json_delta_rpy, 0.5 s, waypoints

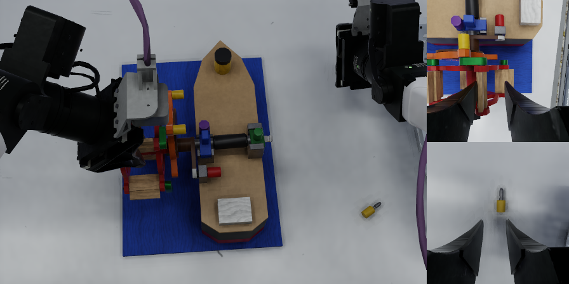R 472 -222 48, 69 13 -71, 17 -99 -2, 29. L 264 101 177, 3 -74 -67, -100 -9 4, 32. Camera 4 4 860, 37 0 -93, 2 -100 1

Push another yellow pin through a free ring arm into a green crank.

{"right": {"position": {"x": 3.2, "y": -10.8, "z": 3.9}, "rotation": {"roll": -0.5, "pitch": -0.6, "yaw": -2.2}, "grip": 0.36}, "left": {"position": {"x": 6.4, "y": -3.9, "z": 13.1}, "rotation": {"roll": -1.2, "pitch": -2.5, "yaw": 0.2}}}
